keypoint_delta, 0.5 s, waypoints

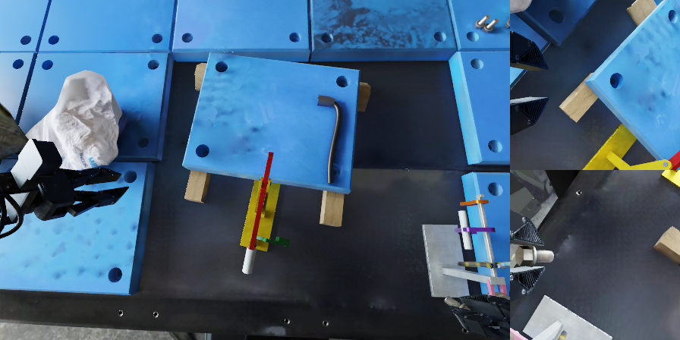R 393 574 -143, -19 98 -5, 86 19 47, 26. L -339 575 113, 41 87 29, 58 0 -82, 33. Camera 764, -4 97 24, 100 4 0

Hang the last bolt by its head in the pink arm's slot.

R573513481555506480515491443 L500500500503500496498500504
